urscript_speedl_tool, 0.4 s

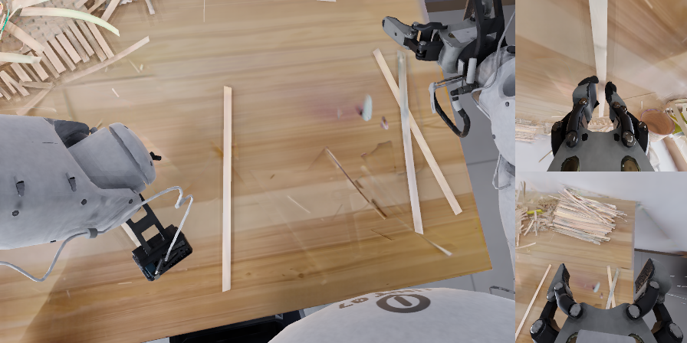R 345 653 343, -27 56 78, 95 1 33, 120. L -61 820 92, 0 100 -1, -80 -1 -60, 12. Camera 857, 18 97 17, 98 -18 0

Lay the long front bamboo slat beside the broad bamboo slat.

speedl(in_tool([0.000, 0.000, 0.000, 0.00, 0.00, 0.00]), a=5) # right
rq_move(0) # right
speedl(in_tool([0.010, -0.116, -0.012, 0.02, 0.00, -0.71]), a=5) # left
rq_move(255) # left
